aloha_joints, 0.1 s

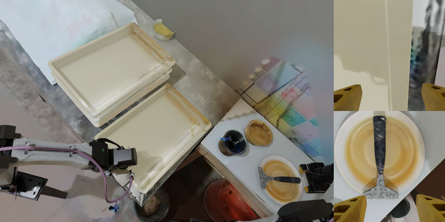R joints -43 109 105 -76 8 33, 275 -686 178, 4 -23 -97, -97 -23 1, 52. L joints -68 105 68 -39 -8 56, 165 59 45, 23 -17 -96, -81 52 -29, 61. Camera 0 1 884, 48 -8 -87, 23 -95 22
[-1.187, 1.829, 1.193, -0.687, -0.148, 0.977, 0.65, -0.751, 1.900, 1.838, -1.325, 0.137, 0.576, 0.55]

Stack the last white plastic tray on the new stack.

[-1.189, 1.859, 1.182, -0.640, -0.129, 0.960, 0.65, -0.743, 1.878, 1.852, -1.342, 0.138, 0.572, 0.55]
